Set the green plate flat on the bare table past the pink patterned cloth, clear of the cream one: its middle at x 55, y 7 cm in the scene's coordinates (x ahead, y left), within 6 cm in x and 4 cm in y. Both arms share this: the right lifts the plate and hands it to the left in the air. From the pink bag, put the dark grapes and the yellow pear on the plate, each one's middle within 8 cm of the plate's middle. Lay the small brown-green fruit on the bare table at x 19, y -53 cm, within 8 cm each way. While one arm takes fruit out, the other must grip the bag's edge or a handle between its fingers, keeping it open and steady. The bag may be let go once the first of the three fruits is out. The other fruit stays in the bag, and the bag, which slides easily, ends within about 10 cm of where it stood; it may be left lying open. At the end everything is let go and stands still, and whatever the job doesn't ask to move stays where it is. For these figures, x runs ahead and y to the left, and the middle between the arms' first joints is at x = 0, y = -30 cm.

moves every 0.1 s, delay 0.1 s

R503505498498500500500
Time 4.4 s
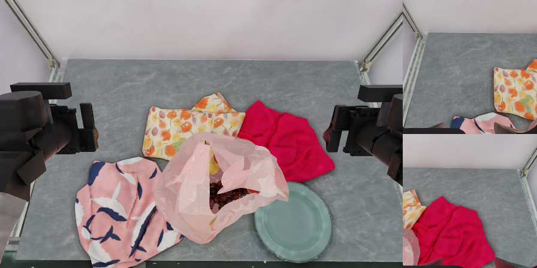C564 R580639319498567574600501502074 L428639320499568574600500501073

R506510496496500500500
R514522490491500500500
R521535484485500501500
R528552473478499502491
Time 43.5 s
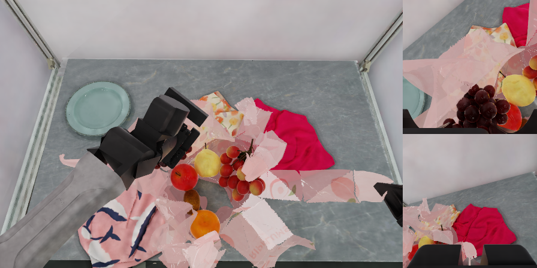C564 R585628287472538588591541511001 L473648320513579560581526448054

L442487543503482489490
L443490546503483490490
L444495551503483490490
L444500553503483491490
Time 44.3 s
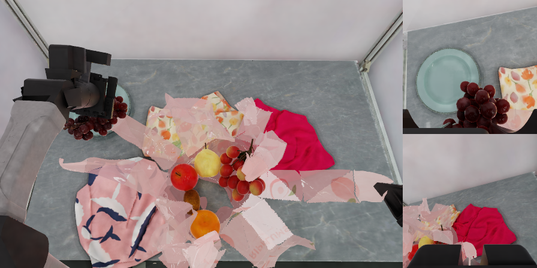C564 R585628287472538588591541511001 L428653347498582558599510489054

L459512555504486493490
L463516553503487494490
L465518551502488494490
L470518543502489495490
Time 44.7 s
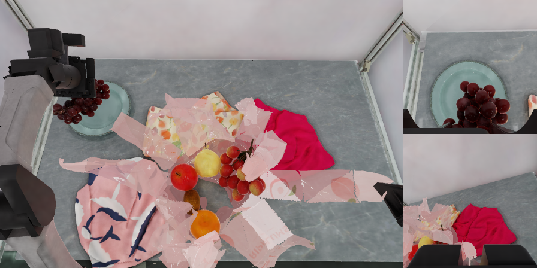C564 R585628287472538588591541511001 L413660364494581558600505503054

L474519535501490495490
L482522522500492496490
L489523517499494497490
L496524509499496497490
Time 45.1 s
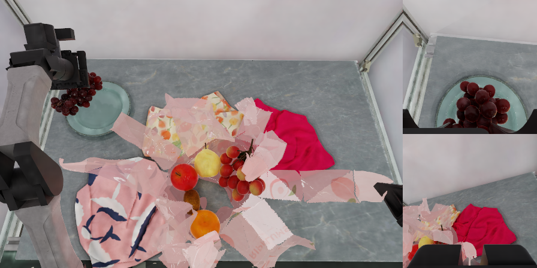C564 R585628287472538588591541511001 L404669374491582557599502512054

L499523509501497498490
L500518507502498499490
L499517508504498499490
L499510510505498499490
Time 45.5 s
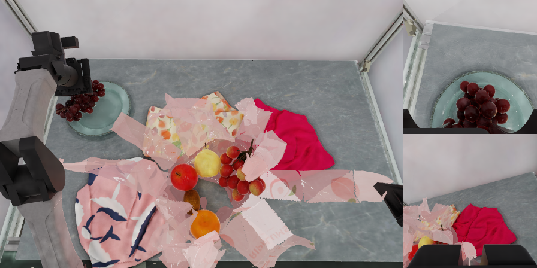C564 R585628287472538588591541511001 L403677374492585552599501513054

L499504512506498500490
L499497512506498500490
L499498510505498500490
L499498508504498499490
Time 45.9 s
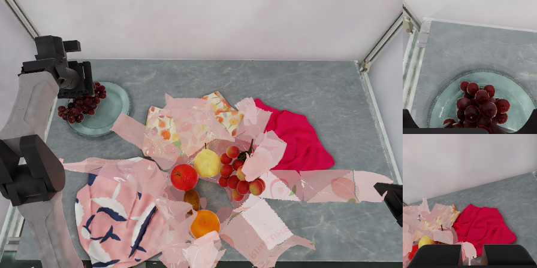C564 R585628287472538588591541511001 L403680374492584553599501513054

L499498508504498499490
L499498508504498499490
L499498508504498499490
L499498507504498500490
L499499505503499500490
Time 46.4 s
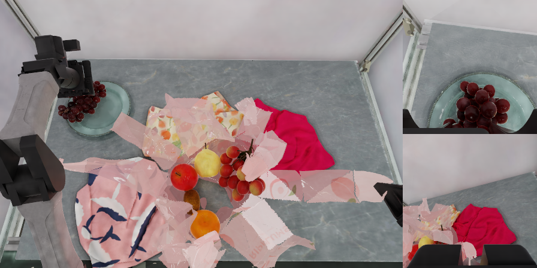C564 R585628287472538588591541511001 L403680375491584554599501514054

L500500503
L500499502
hold
hold
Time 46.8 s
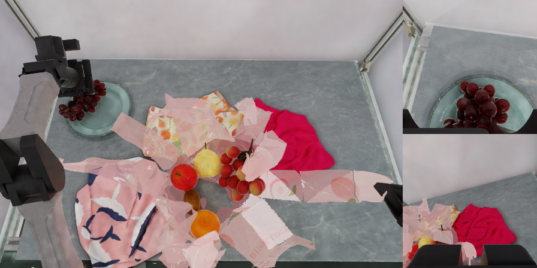C564 R585628287472538588591541511001 L403680376491582556599501515054

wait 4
L501499499
L500499499
L500499499
L501499499499500500522
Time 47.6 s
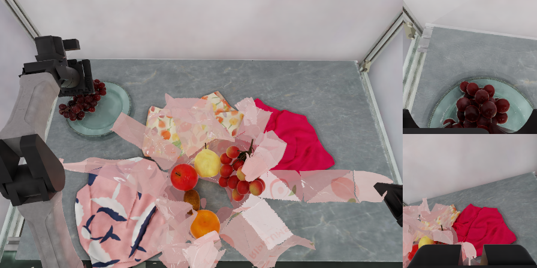C564 R585628287472538588591541511001 L403680377491582556599501515054

L500499499499500500522
L500499499500500500521
L500499498
L499499498
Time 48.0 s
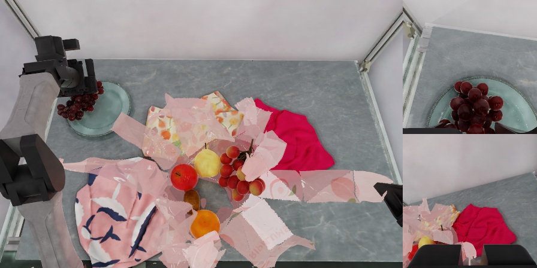C564 R585628287472538588591541511001 L403680377492582556599500515075

L499499498
L499499498
L500494498
L500490497
L500478495
L500466493
L504453486
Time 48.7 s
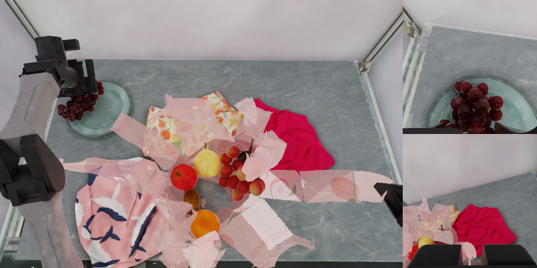C564 R585628287472538588591541511001 L403680376492583556599500515075

L507441482500502501500
L516438471501504501500
L524438463501507501500
L534446449499510501500
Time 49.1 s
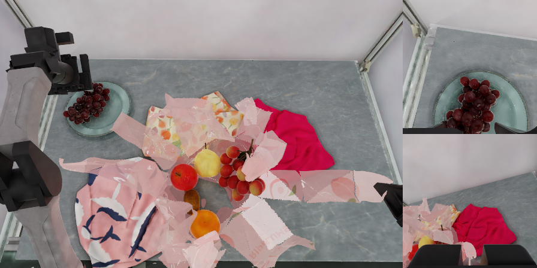C564 R585628287472538588591541511001 L405667370492583555599500515075

L545456441497514500500
L555469437494517500500
L559476438492518499500
L563484442489517498500
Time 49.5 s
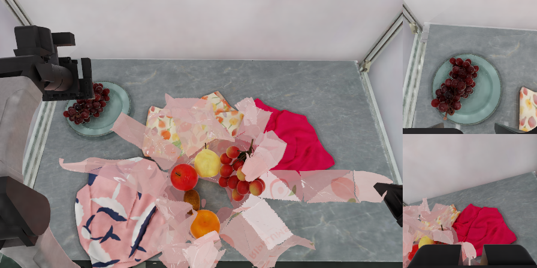C564 R585628287472538588591541511001 L417652353497584555600500505075

L566490444486516497500
L570498444482515496500
L573503442478513495500
L574505441477511495500
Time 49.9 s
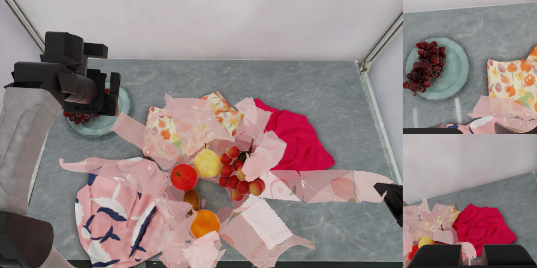C564 R585628287472538588591541511001 L438649338507589545599498488075

L573502442477510495500
L572501451480508495500
L570503459483506495500
L567512469486503497500
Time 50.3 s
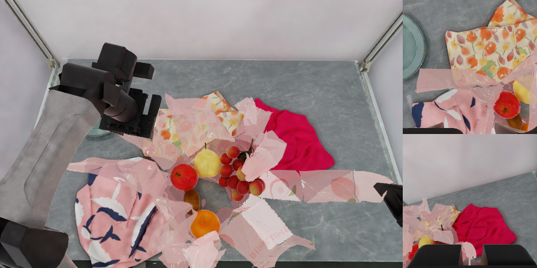C564 R585628287472538588591541511001 L461649322515595526597491475075

L564519476488501498500
L563521485492499499500
L562520492495497499500
L558518496497496499500
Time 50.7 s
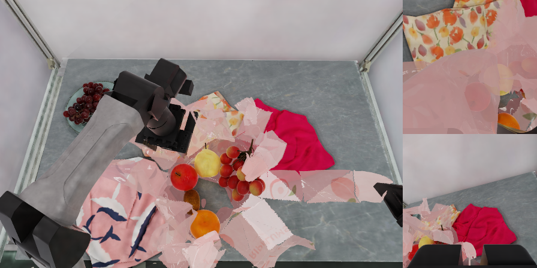C564 R585628287472538588591541511001 L481654314517597515595488472075

L554517500499496499500
L541513503501496499500
L531510506502497499500
L519506508503497499500
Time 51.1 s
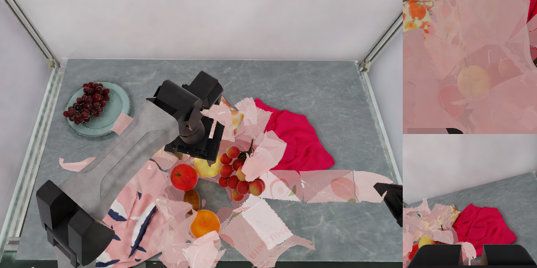C564 R585628287472538588591541511001 L496659310517598511595486473075

L513503511503498499500
L510503510503499500500
L509503510503499500500
L508504509
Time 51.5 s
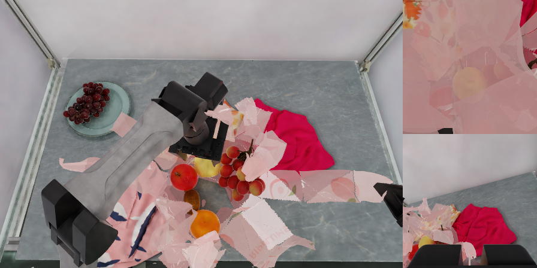C564 R585628287472538588591541511001 L498659310518598512596485475075

L508505508
L507504507
L505503504
L503500503
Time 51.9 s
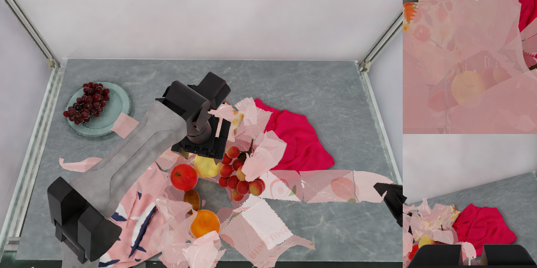C564 R585628287472538588591541511001 L499660312517598513596486475075

L501499502
hold
hold
hold
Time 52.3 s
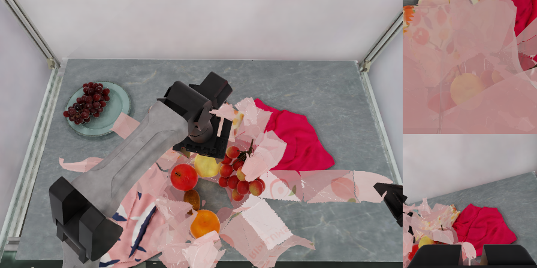C564 R585628287472538588591541511001 L500660313518597514596486475075

hold
L501506500501499501500
L502512500502499502500
L503525499503497504500
L503537497503495506500
L502539499503495506500
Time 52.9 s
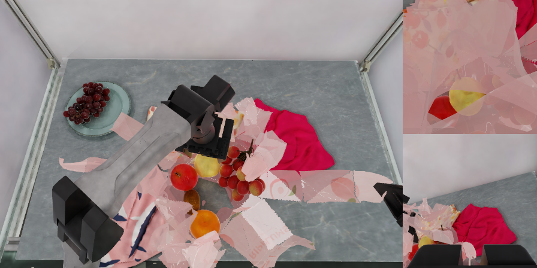C564 R585628287472538588591541511001 L501664313515597517597489476075

L503534504504496504500
L503529508504497501500
L501529507
L500525504
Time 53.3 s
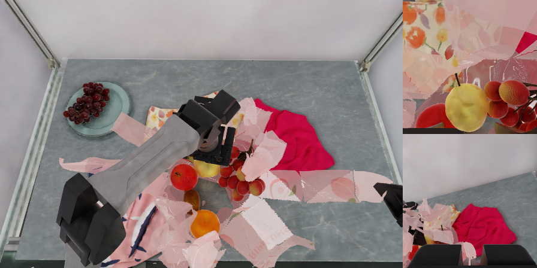C564 R585628287472538588591541511001 L503673314512597521597493479075

L499521501
L498514500
L496511497
L496510496
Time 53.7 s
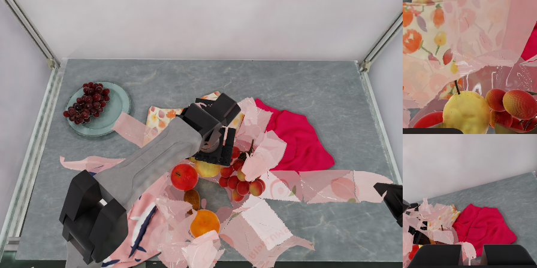C564 R585628287472538588591541511001 L503677315512597522598493480075

L495510496498500502500
L495510495497500502500
L495510495497500502500
L496509495497500502500
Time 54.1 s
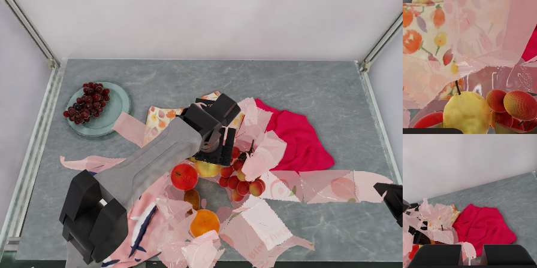C564 R585628287472538588591541511001 L503677315512597523598493480075

L497507496
L498503498
hold
hold
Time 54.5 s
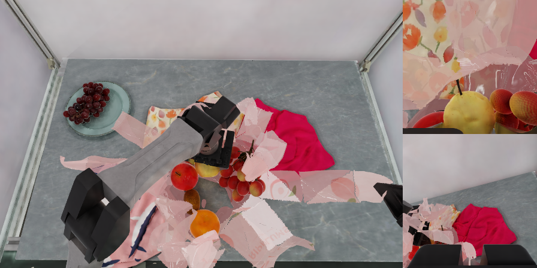C564 R585628287472538588591541511001 L503679315510597521598494480075

hold
L499499499500500500460
L499499499500500500460
L499499500500500500460
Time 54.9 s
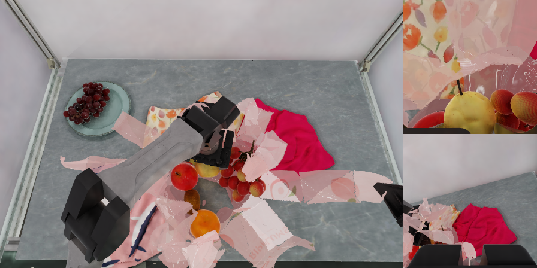C564 R585628287472538588591541511001 L503679315510597521598494480068

L500499500500500499460
L500499500500500500460
L500499499500500500460
hold
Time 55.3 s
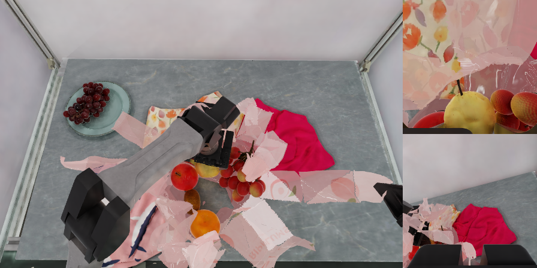C564 R585628287472538588591541511001 L502680314510597521598494480067

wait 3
L499497500
L499494500
L498489500
L496483500
L494473500
L492462500
L489452502
L485445503
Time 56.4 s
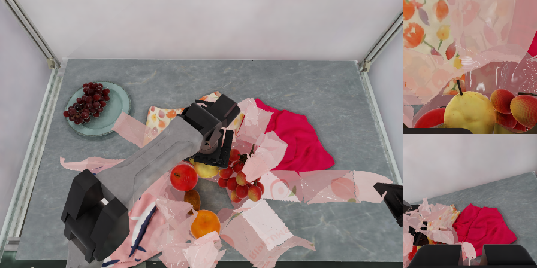C564 R585628287472538588591541511001 L502676314509598519598495480067

L477443505504500499490
L469443506506501499490
L456447511510500500490
L447449518514499500490
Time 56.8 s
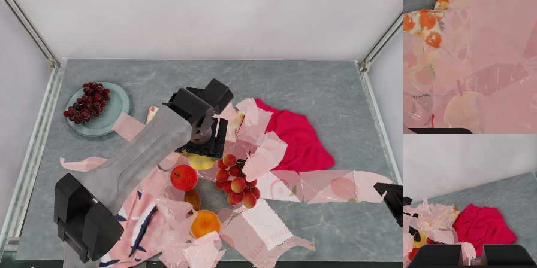C564 R585628287472538588591541511001 L496665316509597522598495482067

L437456526519498501490
L429465531522498502490
R500500500500500500514 L430476539523499503490
R500500500500500500509 L433481546523500502490
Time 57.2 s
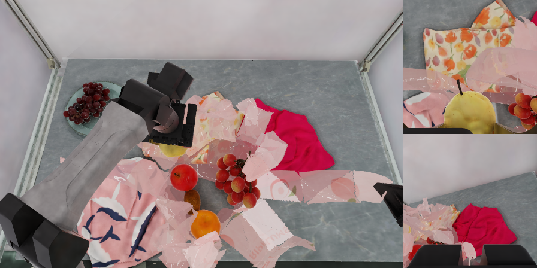C564 R585628287472538588591541511001 L476655322507594533599496488067

R500500499499500499523 L436489552520501501490
R500499498498500499509 L437496554517502501490
R500497492493500496518 L439502554514504501490
R500494487488500493505 L442508553512505500490
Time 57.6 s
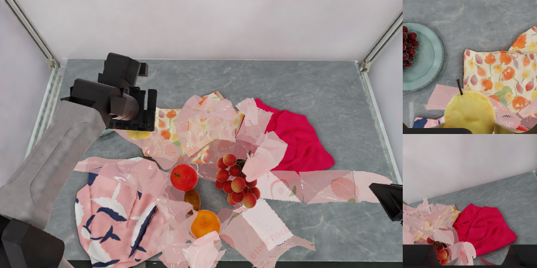C564 R585627286472539588590541511028 L453656335502589546600500494067

R499494481482499488511 L447519551508504500490
R495498475476497485500 L451530550504502500490
R486506475474493486505 L458535546502499499490
R480514477473492487500 L464531546503497499490
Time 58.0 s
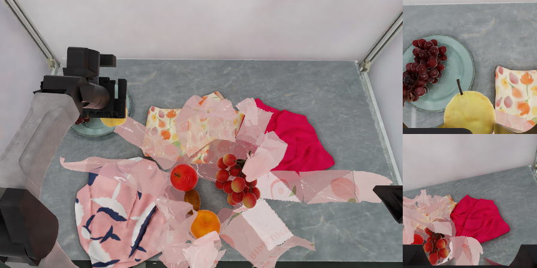C564 R584622283474553581594533510039 L433665347499588548600501499067

R472522482477489489500 L474523541506497499490
R468524487480489490500 L481519537507498500490
R465522491486490491500 L490516528507500500490
R464521494489491491500 L495515523507501500490
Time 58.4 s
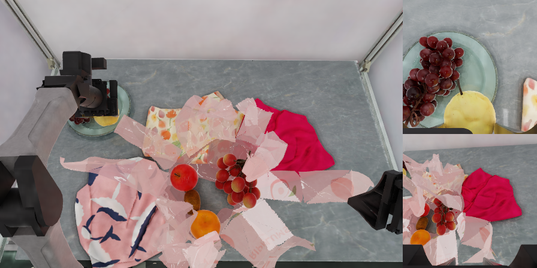C564 R571627279464571561593526525039 L424678355497589546600501505067

R462520493493492492500 L497511518507502500490
R461519495496493492500 L498510513505502500490
R459518496499494493500 L498509509503502500490
R457517496501495494500 L498506508
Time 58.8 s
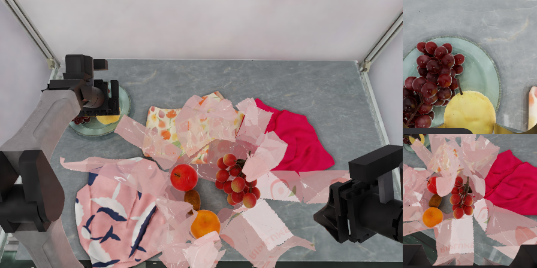C564 R556632273459579545588522543039 L424681358496587549600501506067

R455520502500499496500 L498505507
R452523508498504498500 L498505505
R450530522493511499508 L498505504
R447535531489516501508 L498505503
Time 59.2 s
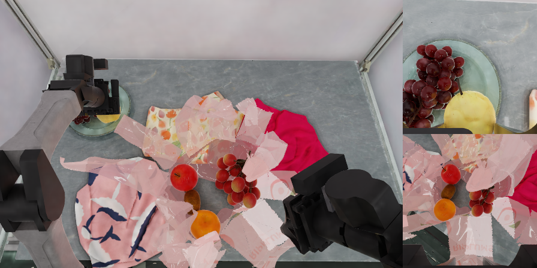C564 R541638269459583537584519551041 L423682359496586551600501506067

R444538538487519502509 L499503502500501499514
R441538539486519504500 L500501501500501499508
R438535538486519505508 L500499501500500500508
R434528539486519508505
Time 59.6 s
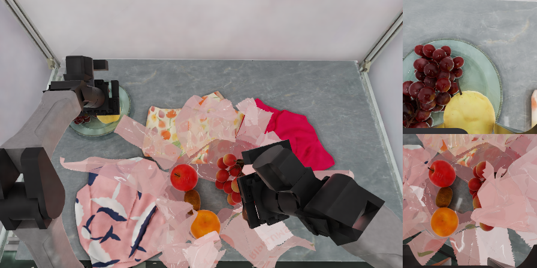C564 R526653279470592525592521532052 L423683360498586551600500504072

R435522537488517509509
R439519532489516510505
R453514522491512508500
R464509515493509507500
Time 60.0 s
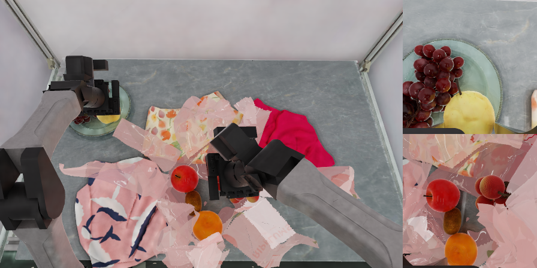C564 R510664289473595516596526512062 L423683360498586551600500504074

R476502509497506506500
R483498506499503506500
R487497504500502505500
R488497504501501504500
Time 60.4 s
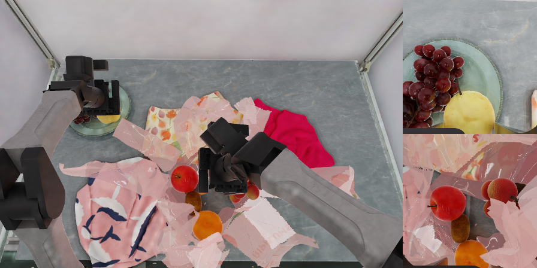C564 R506666291471595513596528505062 L423683360498586551600500504074

R489497504501501504500
R489497504501501504500
R490498504501500503500
R493500503
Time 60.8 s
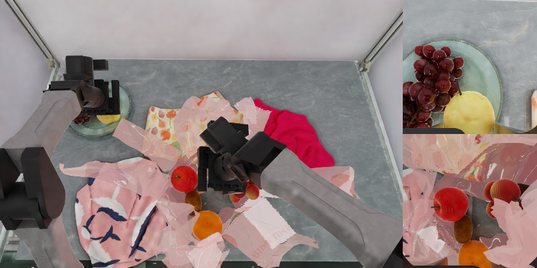C564 R504665292469594514595530504062 L423683360498586551600500504074

R496501501
R499501498
R500501498
R500501498
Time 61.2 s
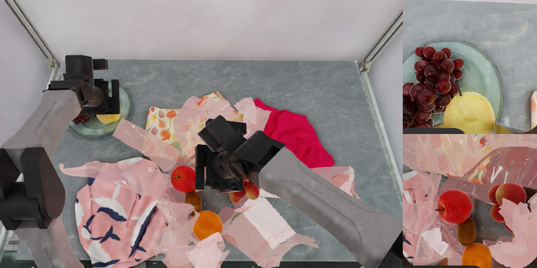C564 R503665293468594515595532504062 L423683360498586551600500504074

hold
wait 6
R498506498 L501499498
R495512497502500499500 L500497498
R488526495504500497500 L500493495
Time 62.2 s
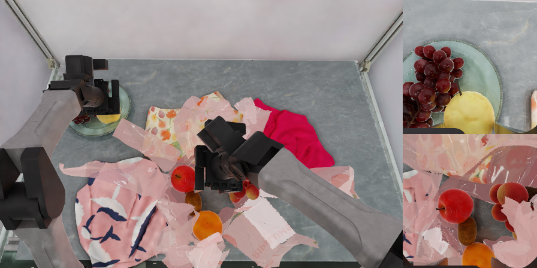C564 R502665293468593515595532505062 L423683360498586551600500504074

R484540493506500495500 L501489493
R484550495506501494500 L501485492
R485552499507502494500 L501481490
R489546506507504496500 L501479491
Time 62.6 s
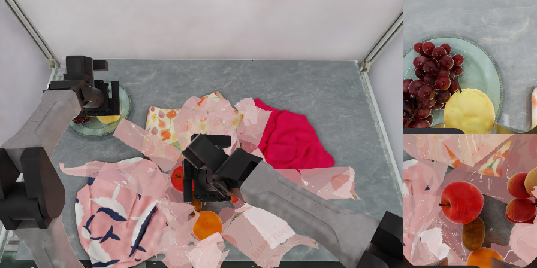C564 R495675288469594516595529510062 L423683358498587549600500504074

R492542509506504497500 L501477492503500500500
R495536508504504498500 L501478494504500500500
R496532508503503499500 L501482495503500500500
R499524506503502499500 L501485495
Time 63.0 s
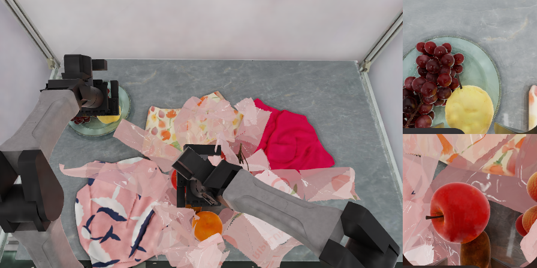C564 R492687289472594519596527509062 L423681358498587549600500504074

R500517505503502499500 L500487495
R502512503503502499500 L500487495
R504509502502502498500 L501489496
R505508501502502498500 L501493497
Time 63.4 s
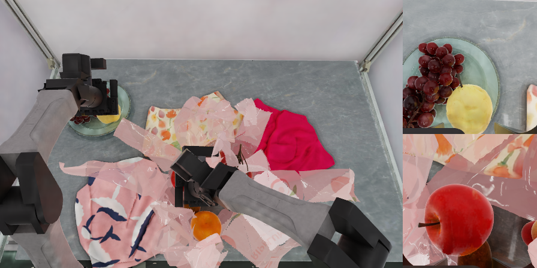C564 R490691290471593520596528509062 L423678357498587550600500504074

R506508501501501497500 L500499498
R506508501501501497500 L500504498
R507508500501501497500 L500505498
R506507500 L500503500
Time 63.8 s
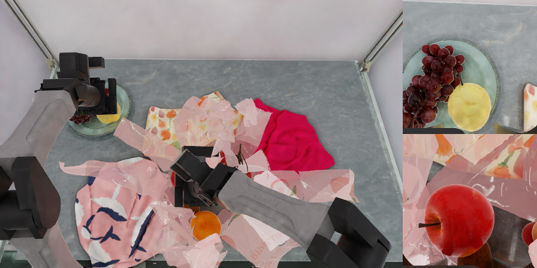C564 R490691290471593521596528509062 L423677356498586551600500504074

R506506500
R503503500
hold
hold
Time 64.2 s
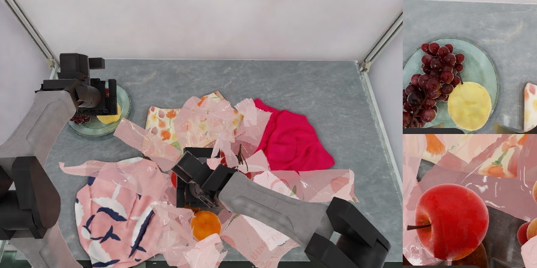C564 R491693290473594522596526508062 L423677356498586550600500504074

hold
hold
R500500500500500500460
R500500500500500500460
R500500500500500500460
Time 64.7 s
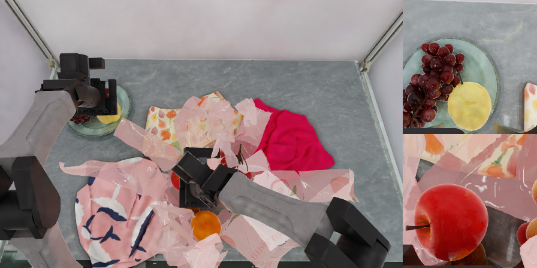C564 R491693290473594522596526508045 L423677356498586550600500504074

R500500499500500500460
R500500499500500500460
R500500500500500500460
hold
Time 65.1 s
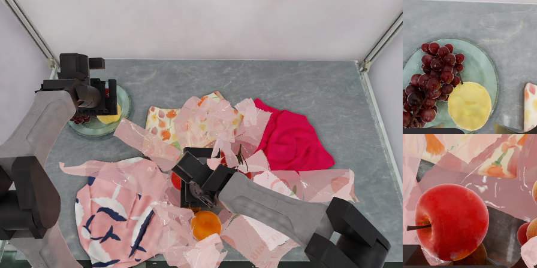C564 R491693290473594522596526508041 L423677356498586550600500504074

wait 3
R501497499 L500497499
R502494499 L500494497
R504487499 L497484492501500500500
R506479499 L494473486501499500500
R510466498 L487457480503497500500
R514453497 L479441475505495500500
R520437497502498500490 L474436475506494501500
R523426498505496501490 L474441476505494501500
